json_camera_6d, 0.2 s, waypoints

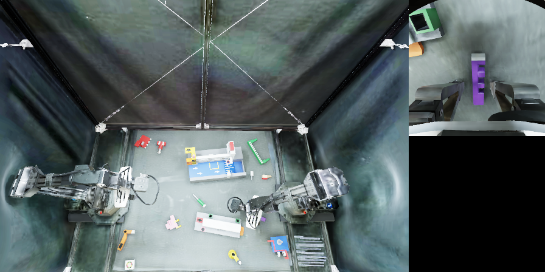R 260 404 1153, 22 50 84, 35 -84 42, 36. L -283 232 952, 27 42 87, 0 -90 44, 29. Camera 1219, 3 -43 -90
{"right": {"position": [0.260, 0.404, 1.153], "rotation": [-0.913, -0.199, 0.355, 0.346, -0.840, 0.418], "gripper": 0.036}, "left": {"position": [-0.283, 0.232, 0.952], "rotation": [-0.963, 0.116, 0.243, 0.002, -0.899, 0.439], "gripper": 0.029}}

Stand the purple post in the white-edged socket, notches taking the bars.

{"right": {"position": [0.260, 0.404, 1.153], "rotation": [-0.914, -0.198, 0.355, 0.345, -0.840, 0.419], "gripper": 0.037}, "left": {"position": [-0.283, 0.232, 0.952], "rotation": [-0.963, 0.115, 0.242, 0.003, -0.898, 0.439], "gripper": 0.029}}
